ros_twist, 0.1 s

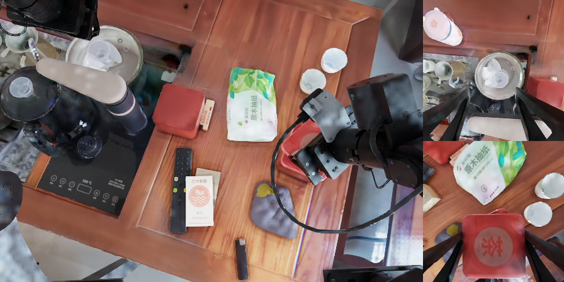R 287 -177 97, 29 26 -92, 63 -78 -2, 95. L 495 255 189, 32 -2 -95, -24 -97 -6, 75. Camera 163 30 626, 25 -3 -97, -4 -100 2

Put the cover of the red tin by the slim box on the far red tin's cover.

right_twist: {linear: {x: 0.000, y: 0.000, z: 0.000}, angular: {x: 0.02, y: 0.04, z: 0.03}}
right_gripper: {position: 0.092}
left_twist: {linear: {x: 0.000, y: 0.000, z: 0.000}, angular: {x: 0.00, y: 0.00, z: 0.00}}
left_gripper: {position: 0.076}
